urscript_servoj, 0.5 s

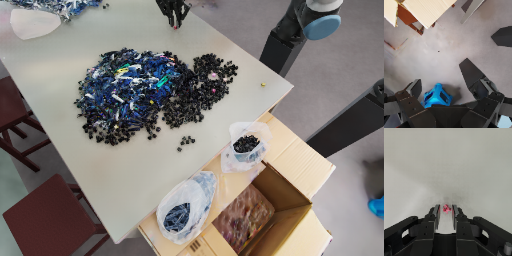R joints -220 -77 102 -115 -90 -66, 511 -497 32, 0 0 -100, 44 -90 0, 20. L joints -205 -114 98 -72 -90 18, 326 247 284, -2 0 -100, -68 -73 1, 85. Camera 938 85 552, -30 -34 -89, -75 66 0
servoj([-3.8331, -1.3400, 1.7803, -2.0094, -1.5689, -1.1498]) # right
rq_move(195) # right
servoj([-3.5697, -1.9936, 1.7019, -1.2639, -1.5752, 0.3209]) # left
rq_move(0) # left

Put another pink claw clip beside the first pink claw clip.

servoj([-3.7483, -1.4124, 1.6604, -1.8193, -1.5668, -1.0659]) # right
